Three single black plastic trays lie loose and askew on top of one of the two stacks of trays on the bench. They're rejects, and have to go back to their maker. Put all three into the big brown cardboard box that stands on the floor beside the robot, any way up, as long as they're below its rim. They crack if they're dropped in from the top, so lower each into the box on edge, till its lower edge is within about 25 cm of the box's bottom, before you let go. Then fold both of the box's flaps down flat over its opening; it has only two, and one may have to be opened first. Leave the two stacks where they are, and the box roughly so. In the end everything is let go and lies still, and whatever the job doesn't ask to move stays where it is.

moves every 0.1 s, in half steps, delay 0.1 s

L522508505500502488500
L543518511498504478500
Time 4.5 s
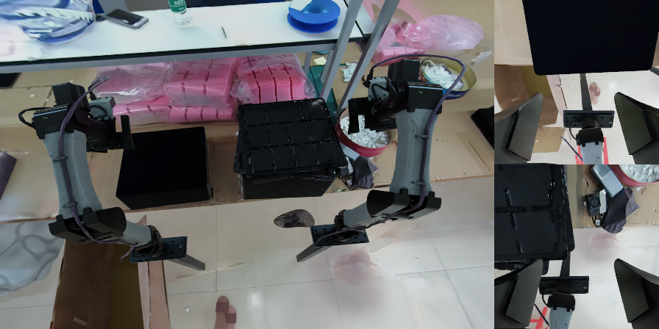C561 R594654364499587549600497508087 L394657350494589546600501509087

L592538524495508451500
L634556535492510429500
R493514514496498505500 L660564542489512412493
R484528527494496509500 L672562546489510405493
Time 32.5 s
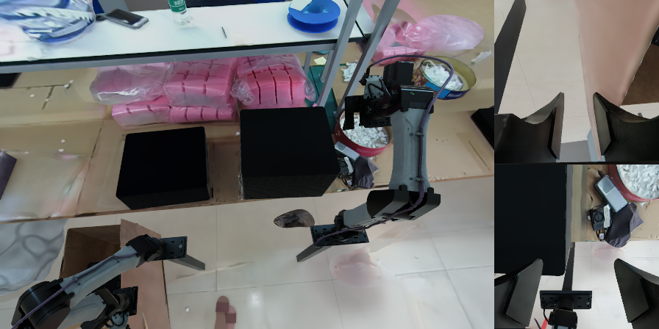C561 R592658371495584554600500509087 L369782243487599498402486484035

L401522483497494507500
L407534493500494500500
L414540496501492497500
L421550499501492494500
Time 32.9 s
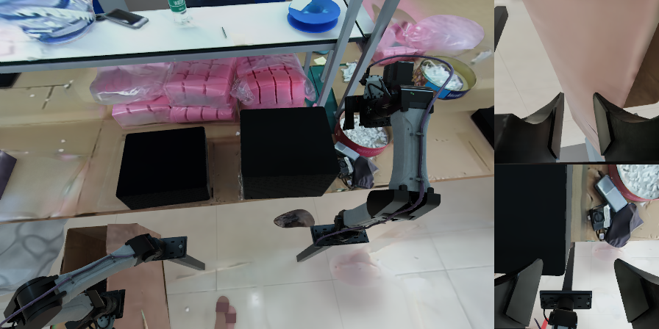C561 R592658371495584554600500509087 L354786240483599497402483486035

L428558503499492491500
L437568505500492488500
L445572507500492488500
L455576508500492488500
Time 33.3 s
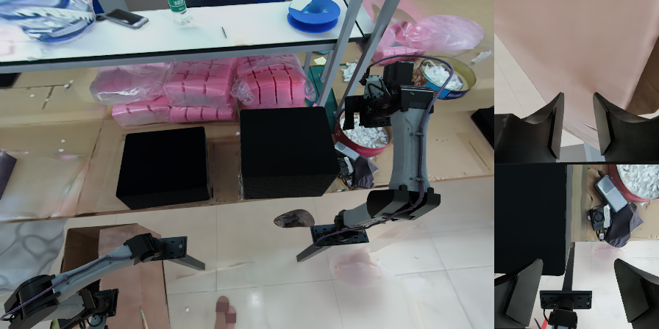C561 R592658371495584554600500509087 L341798242488599499402487485035

L465576508498494489500
L472572508498494489500
L478568510496496491500
L484558505496496493500
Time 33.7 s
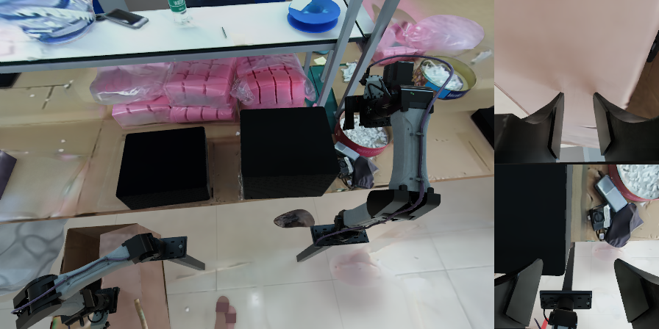C561 R592658371495584554600500509087 L337810243492600500402492484035

L489550502495496496500
L492540498
L491536497
L491536497494498502500
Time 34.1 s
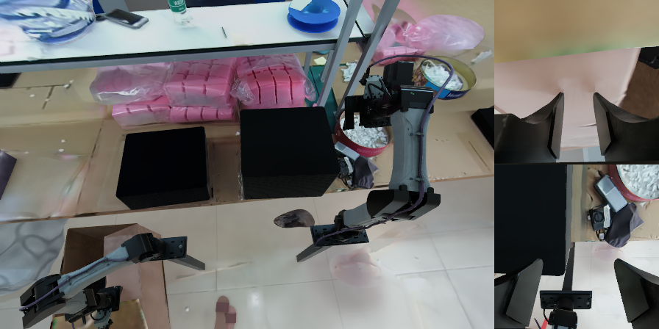C561 R592658371495584554600500509087 L336816245495600501402495483035

L493540500494498502500
L493522500493498504508
L493502500492498505508
L496462500492498505524
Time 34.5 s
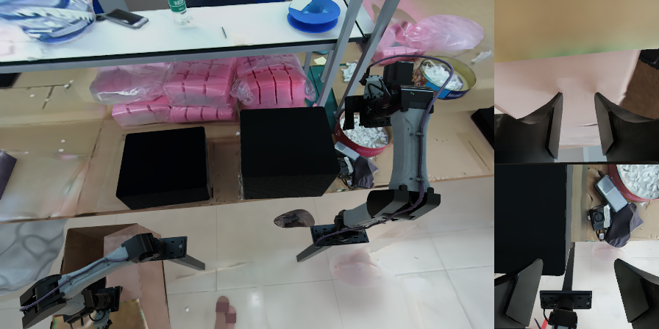C561 R592658371495584554600500509087 L336816244497600502402497483040

L496422500491498504520
L491386497491498504530
L460360478488498510519
L441374467485498514517
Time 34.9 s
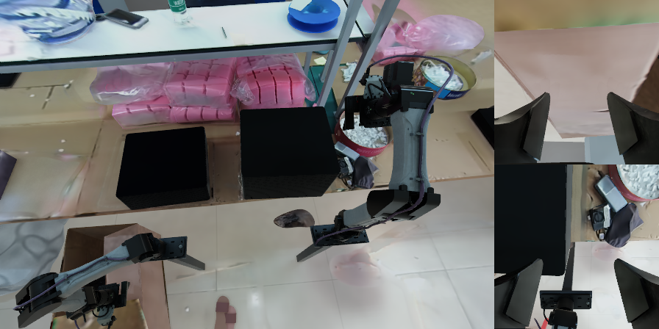C561 R592658371495584554600500509087 L342808248500600504402500482075

L453400475488498510507
L479444490492500503500
L496470500
L493480497
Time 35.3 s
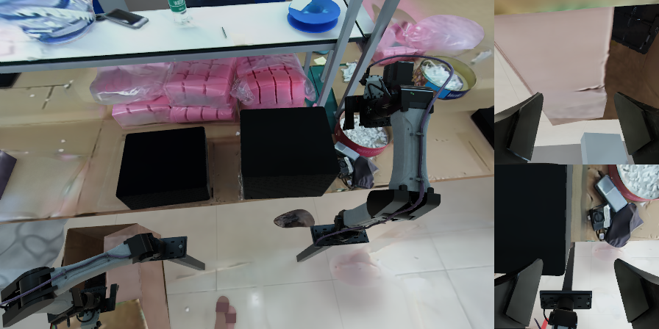C561 R592658371495584554600500509087 L336795245494600500402494482086

L486480493494500502500
L483480492492500503500
L482480490493498504500
L484482489495498503500
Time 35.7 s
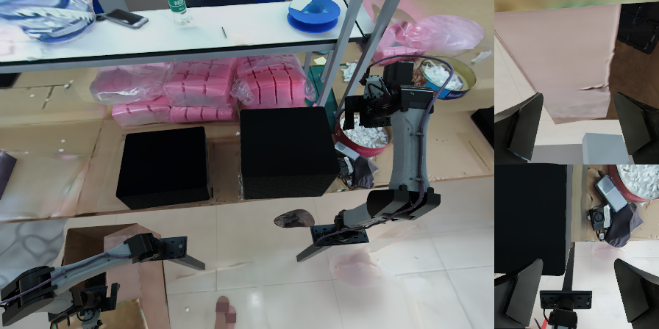C561 R592658371495584554600500509087 L337794246496600500402496483086

L489490490
L498498497
hold
hold
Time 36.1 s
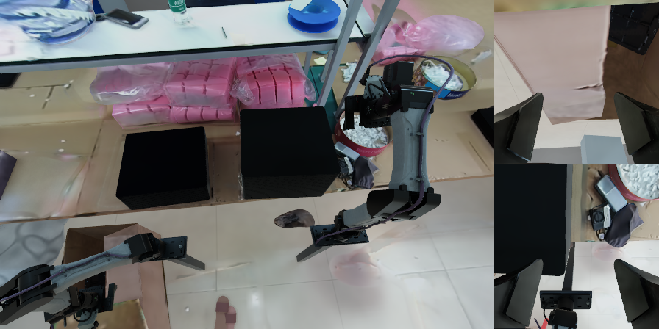C561 R592658371495584554600500509087 L335793245495600498402494482086

hold
hold
hold
hold
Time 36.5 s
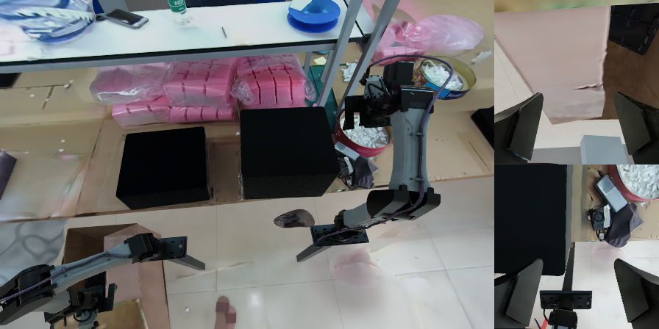C561 R592658371495584554600500509087 L335793245495600498402494482086

hold
hold
hold
hold
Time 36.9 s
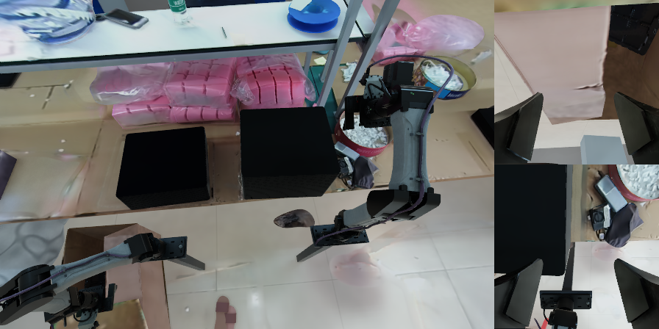C561 R592658371495584554600500509087 L335793245495600498402494482086

hold
hold
hold
hold
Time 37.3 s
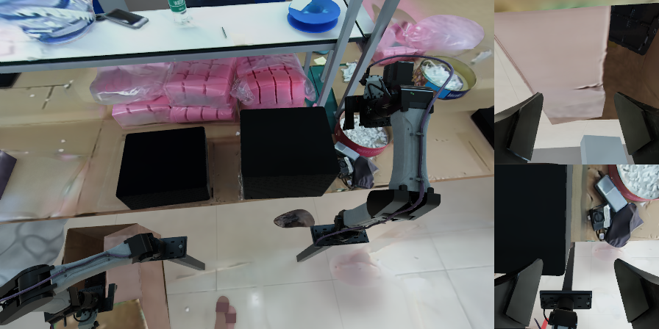C561 R592658371495584554600500509087 L335793245495600498402494482086

done
